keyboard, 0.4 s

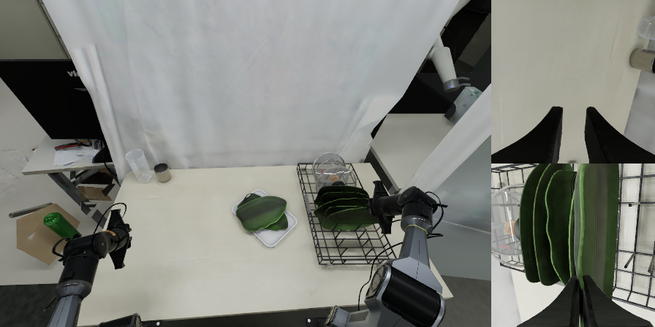R 445 648 428, 2 86 50, 3 50 -87, 3. L -359 676 334, -12 82 57, -16 -58 80, 19. Camera 913, 2 72 70, 100 -3 0

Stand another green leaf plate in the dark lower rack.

R> f12 w2 k1 x3
